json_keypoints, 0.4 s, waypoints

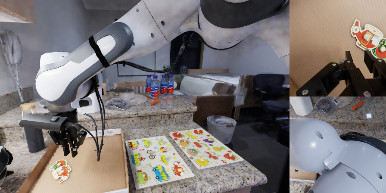R 530 465 92, 4 1 -100, 61 79 3, 27. Camera 10 421 413, 87 -43 -25, -44 -90 0
{"arm": {"points": [525.5, 464.5, 212.0, 515.8, 446.9, 91.4, 544.6, 483.9, 92.8]}}

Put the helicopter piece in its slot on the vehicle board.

{"arm": {"points": [547.7, 495.5, 194.7, 535.2, 476.0, 74.6, 566.1, 511.6, 74.8]}}
